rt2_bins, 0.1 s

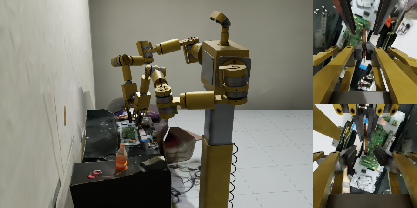R 451 -71 86, -14 31 -94, 92 40 0, 46. L 435 -33 79, 14 -31 -94, -91 -40 0, 9. Camera 509 1776 864, -10 -93 -34, -99 10 0

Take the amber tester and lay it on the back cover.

0 129 125 133 128 129 128 120 128 128 128 128 128 128 255
